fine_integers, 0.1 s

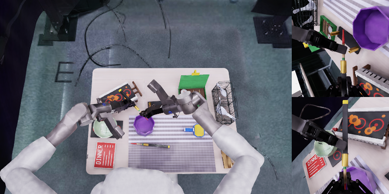R 409 -11 143, 0 76 -65, 69 -47 -55, 5. L 450 39 165, 34 -72 -60, -24 55 -80, 11. Camera 74 -17 1281, 35 -1 -94, -1 -100 1
40912,-1085,14311,-21449,-8626,-4016,530,44984,3926,16483,-5597,25803,-12863,1077

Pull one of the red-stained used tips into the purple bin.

39995,-2033,13935,-21441,-8633,-4008,0,44969,3899,16509,-5622,25798,-12878,0
